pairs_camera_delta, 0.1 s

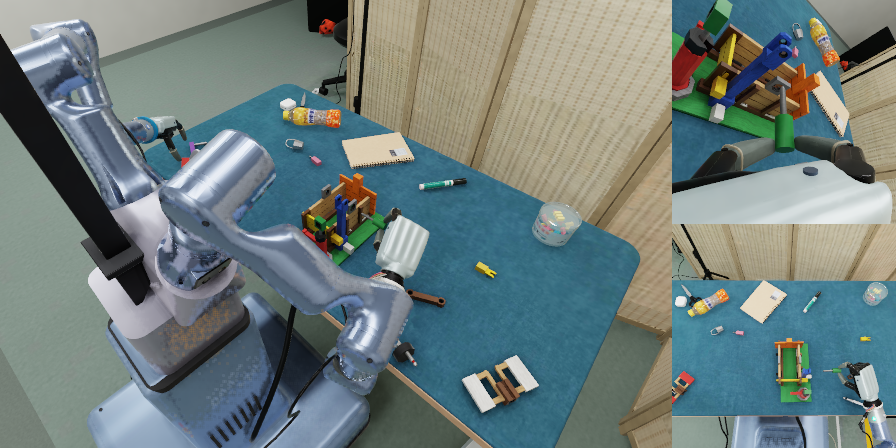R 102 5 825, -28 -32 90, 48 -86 -15, 15, tips -6 77 132, -4 117 138, -12 86 85, -30 85 81, -49 91 78. L -474 -234 1174, 30 59 75, -11 -76 64, 91, tips -9 42 135, -9 149 144, 5 86 86, 23 87 81, 41 93 79. Camera 780, 0 -68 -73

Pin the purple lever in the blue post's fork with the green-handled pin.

R: position x=+0 y=+0 z=+0 grip=-15 thumb thumb_x=+0 thumb_y=+0 thumb_z=+0 index index_x=+0 index_y=+0 index_z=+0 middle middle_x=+0 middle_y=+0 middle_z=+0 | L: position x=-2 y=+5 z=+0 rotation rx=-0.8 ry=-1.6 rz=-3.1 grip=+5 thumb thumb_x=+0 thumb_y=+1 thumb_z=+0 index index_x=+0 index_y=-1 index_z=+0 ring ring_x=+0 ring_y=+0 ring_z=+0
